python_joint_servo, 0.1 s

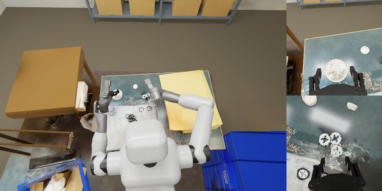R joints 76 27 -100 -83 127 35 -50, 513 -72 53, 36 10 -93, 29 -96 1, 52. L joints -14 18 6 -102 -24 60 4, 571 220 140, 80 -14 -59, -17 -99 1, 72. Camera -84 20 1268, 46 -3 -89, -10 -99 -2
right.servo_j([1.320, 0.470, -1.737, -1.441, 2.212, 0.608, -0.866])
right.gripper.move(0.052)
left.servo_j([-0.245, 0.306, 0.109, -1.789, -0.422, 1.047, 0.069])
left.gripper.move(0.072)

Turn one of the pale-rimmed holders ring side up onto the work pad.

right.servo_j([1.318, 0.471, -1.720, -1.412, 2.194, 0.650, -0.845])
right.gripper.move(0.053)
